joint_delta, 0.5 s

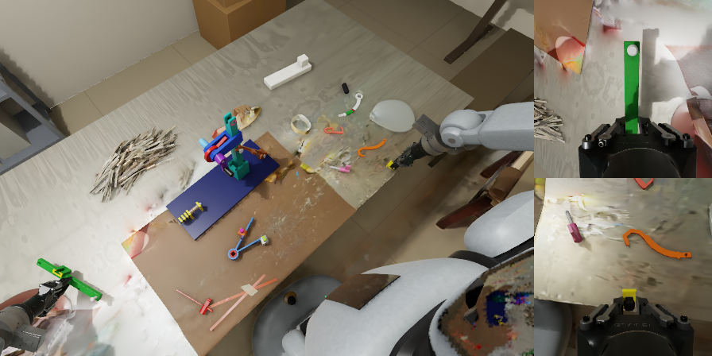R joints -67 -12 -19 102 81 -25 -9, 291 -527 64, 24 6 -97, 25 -97 0, 19. L joints 152 32 -43 -52 23 -31 -26, 541 584 62, 46 -26 -85, -45 75 -48, 20. Camera 138 129 960, 36 -24 -90, -55 -83 0

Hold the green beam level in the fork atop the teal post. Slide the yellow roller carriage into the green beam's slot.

R466481527507514513500481 L486497506492502496503480
